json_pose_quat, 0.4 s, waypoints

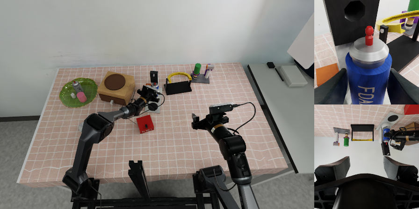R 205 -259 310, 82 12 -55, -15 99 0, 71. L 512 -66 101, 79 -52 -32, -55 -84 0, 46. Camera -158 -44 950, 55 -3 -83, -6 -100 0
{"right": {"position": [0.205, -0.259, 0.310], "rotation": [0.472, -0.064, 0.879, 0.034], "gripper": 0.071}, "left": {"position": [0.512, -0.066, 0.101], "rotation": [0.167, 0.778, -0.233, 0.559], "gripper": 0.046}}

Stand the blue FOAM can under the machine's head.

{"right": {"rotation": [0.473, -0.065, 0.878, 0.034], "gripper": 0.072}, "left": {"position": [0.512, -0.064, 0.095], "rotation": [0.163, 0.783, -0.233, 0.553], "gripper": 0.034}}
